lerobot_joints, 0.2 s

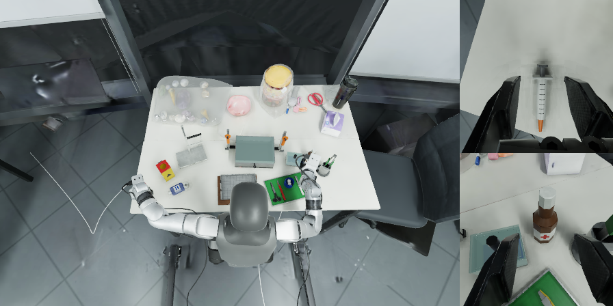R joints -22 -42 -11 -10 63 50 -37, 370 -311 110, 83 -32 -46, -36 -93 0, 51. L joints -21 84 -15 47 -62 60 -27, 190 469 36, 28 13 -95, 43 -90 0, 40. Camera -173 44 1160, 47 3 -88, 5 -100 -1
{"right_j1.pos": -22.4, "right_j2.pos": -41.6, "right_j3.pos": -11.0, "right_j4.pos": -9.9, "right_j5.pos": 63.3, "right_j6.pos": 49.6, "right_j7.pos": -37.1, "right_grip.pos": 60, "left_j1.pos": -20.9, "left_j2.pos": 83.9, "left_j3.pos": -15.2, "left_j4.pos": 46.5, "left_j5.pos": -62.5, "left_j6.pos": 60.1, "left_j7.pos": -27.1, "left_grip.pos": 47}

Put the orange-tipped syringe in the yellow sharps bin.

{"right_j1.pos": -21.9, "right_j2.pos": -42.0, "right_j3.pos": -12.3, "right_j4.pos": -10.5, "right_j5.pos": 64.9, "right_j6.pos": 50.9, "right_j7.pos": -37.7, "right_grip.pos": 60, "left_j1.pos": -21.7, "left_j2.pos": 81.9, "left_j3.pos": -16.5, "left_j4.pos": 48.1, "left_j5.pos": -60.8, "left_j6.pos": 58.6, "left_j7.pos": -27.6, "left_grip.pos": 49}
